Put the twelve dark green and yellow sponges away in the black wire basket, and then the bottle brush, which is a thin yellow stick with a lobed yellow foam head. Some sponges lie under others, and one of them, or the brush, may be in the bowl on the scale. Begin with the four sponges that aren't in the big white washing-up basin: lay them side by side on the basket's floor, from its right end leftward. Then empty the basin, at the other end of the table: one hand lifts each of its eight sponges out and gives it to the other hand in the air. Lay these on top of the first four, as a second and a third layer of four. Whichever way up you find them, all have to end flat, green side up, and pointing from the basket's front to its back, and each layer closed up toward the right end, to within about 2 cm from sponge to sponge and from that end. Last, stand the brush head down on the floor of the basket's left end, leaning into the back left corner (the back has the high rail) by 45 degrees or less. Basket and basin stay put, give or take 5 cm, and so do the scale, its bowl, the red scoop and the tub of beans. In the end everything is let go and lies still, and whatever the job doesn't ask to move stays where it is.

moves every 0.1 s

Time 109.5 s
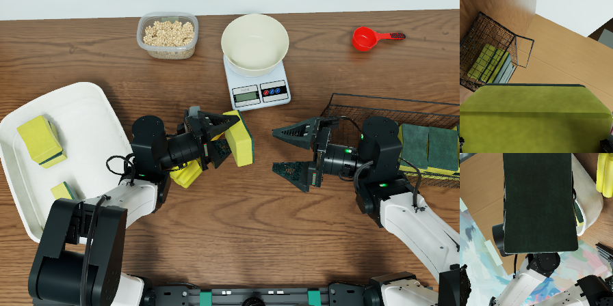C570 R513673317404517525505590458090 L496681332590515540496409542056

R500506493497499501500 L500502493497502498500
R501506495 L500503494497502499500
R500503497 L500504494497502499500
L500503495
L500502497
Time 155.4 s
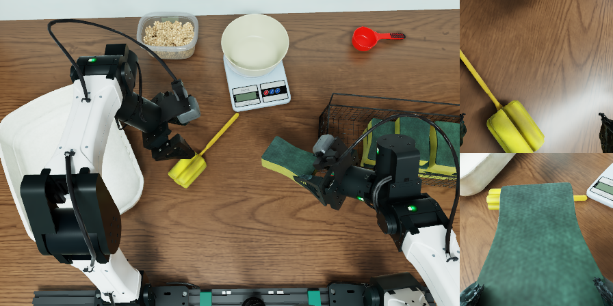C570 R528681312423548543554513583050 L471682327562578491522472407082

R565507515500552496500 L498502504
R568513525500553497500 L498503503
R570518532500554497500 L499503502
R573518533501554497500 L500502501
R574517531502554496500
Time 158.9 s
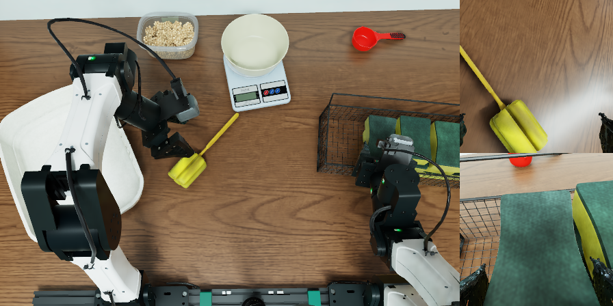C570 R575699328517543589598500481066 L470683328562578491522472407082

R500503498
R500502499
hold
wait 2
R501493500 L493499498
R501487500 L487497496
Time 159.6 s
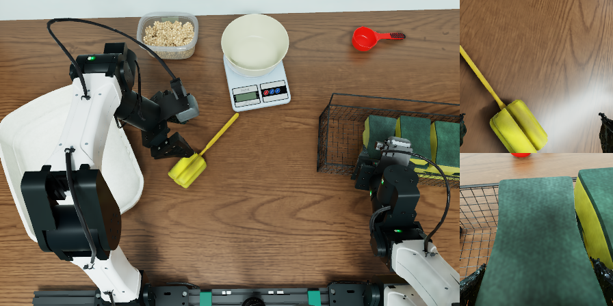C570 R574700327516546587598499482066 L470683328562578491522472407082

R501468503 L474495492
R500450508506500501500 L464492489
R491444515506501503500 L468493491
R481448517504502505500 L477494494504502501500
R459469519496505510500 L489496496504503501500
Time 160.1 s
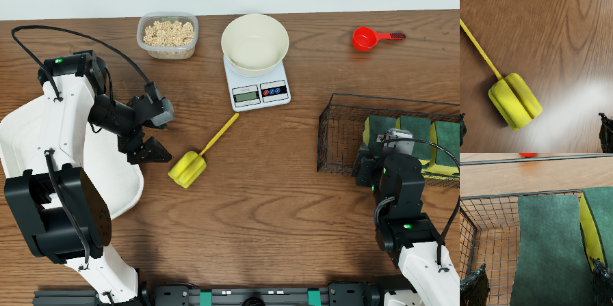C570 R570692326513554583599499485066 L459681325563577491524469408082

R446482521491509514500 L495496497503503501500
R437492524487514518495 L497496497502502501500
R436495525486518520495 L497496497
R432495527487520522494 L497497498
R428497527487521523494 L497497498
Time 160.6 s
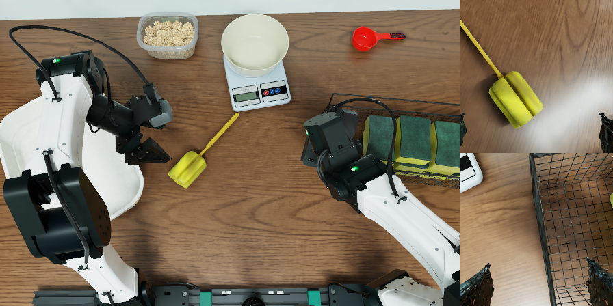C570 R542696331509580559597507475060 L459681324563577491522470407082

R424499527486520523494 L498497498
R419502526485518524494 L499497498
R416504524483517525494 L499497499
R413507522481516526500 L500497499
R413508520481514525500 L500497499
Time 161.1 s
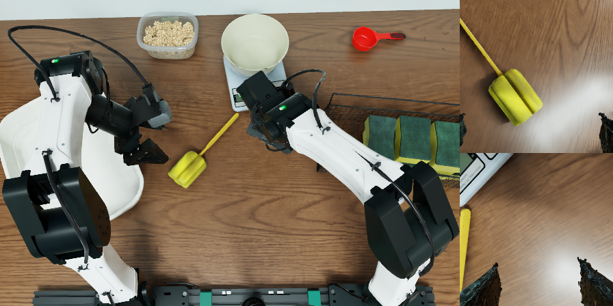C570 R513701340499595532587517453051 L458681324562577490522470407082

R413508518480513525500 L500497500
R429505512484511521500 L500498500
R444503508488509517500
R465498503493506511500
R477496502497503507500
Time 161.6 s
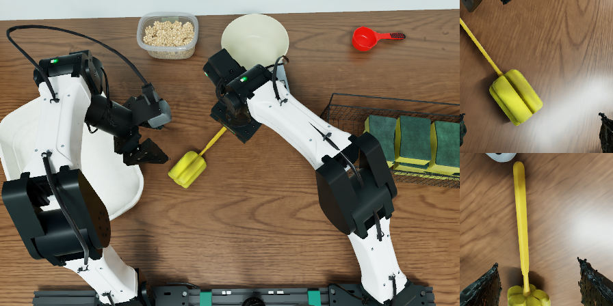C570 R492705344483597515577523440051 L458680324562578491522471407082

R486496500500502504500
R488497501
R490498500
R491498501
R492498502
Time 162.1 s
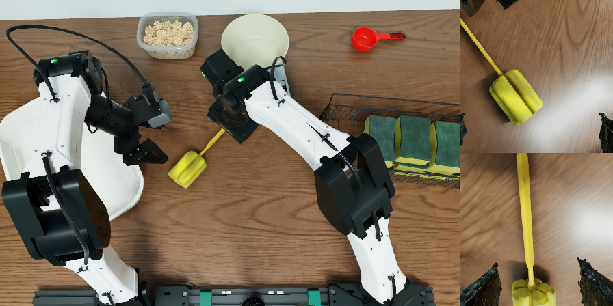C570 R490704343481597514576524439051 L458680324562578491522471407082

R495498502
R498500502
hold
hold
hold
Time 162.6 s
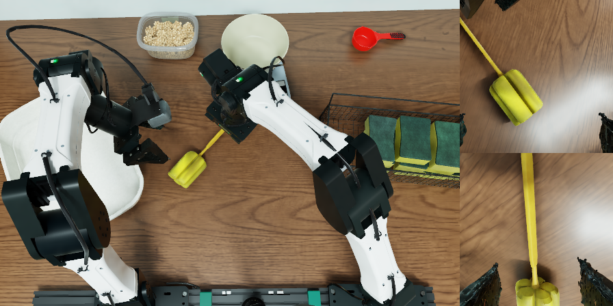C570 R490704343481597514575524439051 L458680324562578491522471407082

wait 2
R497509504
R495518508
R492534510
R492544511
R493541508
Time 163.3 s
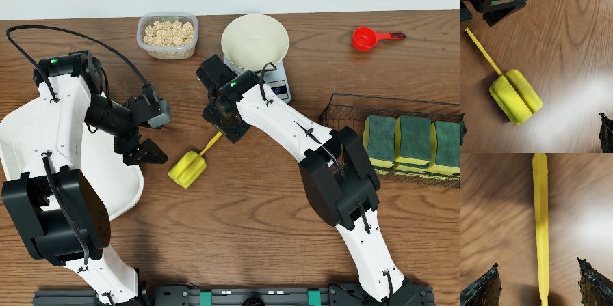C570 R486715347480597515575525439051 L458680324562578491522471407082

R495534504
R497518502499500500495
R498507500500500500495
R499502500500500500494
R499501500500500500494
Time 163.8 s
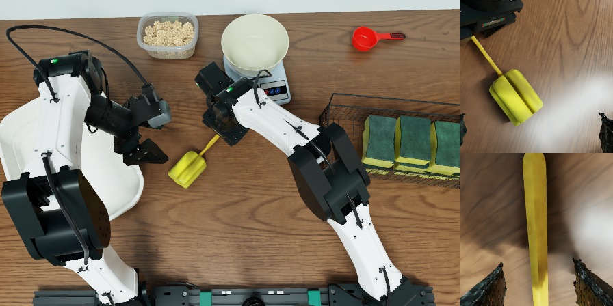C570 R485722348481597514575524439045 L458680324562578491522471407082

R500501500500500500494
R500501500500500500494
R500501500500500500494
R500501499500500500494
R500501499500500500494
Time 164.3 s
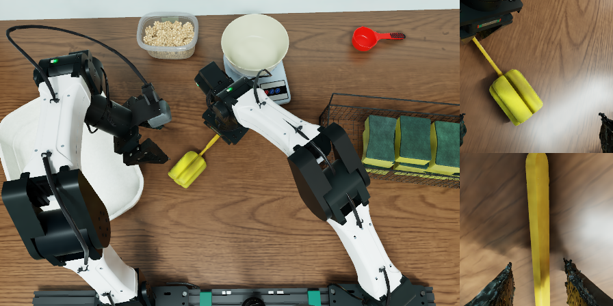C570 R485722348481597515575524439033 L458680324562578491522471407082

R501501499500500500494
R501501499499500499494
R501501498499500499494
R501501499499500499494
R501500499500500500494
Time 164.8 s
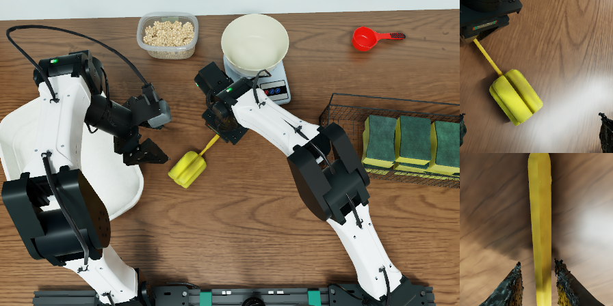C570 R485722349480597515575524439022 L458680324562578491522471407082

R501500499500500500494
R501500499499500500494
R501500499499500500494
R501500499500500500494
R500500500500500500495
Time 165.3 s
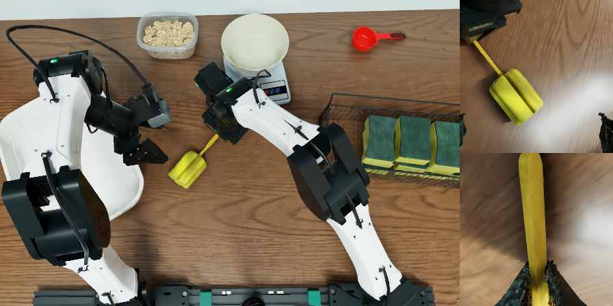C570 R485722349481597515575524439012 L458680324562578491522471407082

R501500499500500500495
R501500499500500500495
R501500499500500500495
R501500499500500500507
R501495499
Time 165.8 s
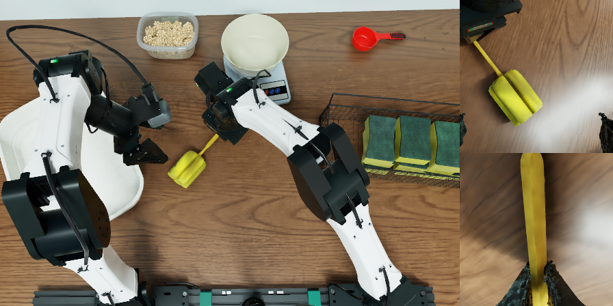C570 R485722349481597515575524439011 L458680324562578491522471407082

R501490499
R501476499
R500461501
R502442507505498501500
R503427513511496502507
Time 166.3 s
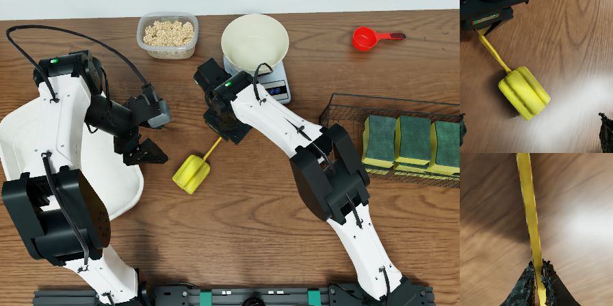C570 R487717345485598509576517438007 L458680324562578491522471407082

R519419516519491501500
R500500500500500500500
R500500500500500500507
R500516499497501499500
R502502501
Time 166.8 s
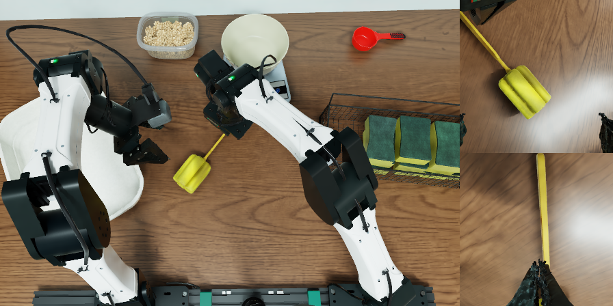C570 R488710346484598512578520441003 L458680324562578491522471407082

R501497502500500500507
R501497501
R500497502
R500497503501500501507
R500497502
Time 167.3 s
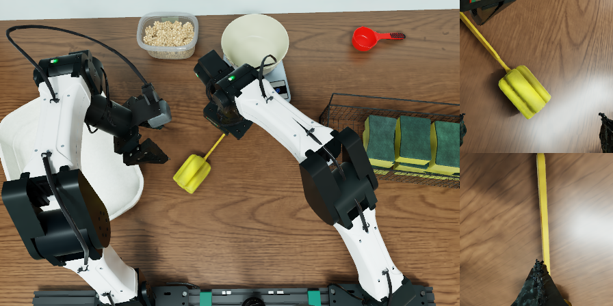C570 R488710346484598512578520441000 L458680324562578491522471407082

R498500499498500497540
R496503498495499493540
R492509500493499490525
R490517500493498488506
R492522500495498489500
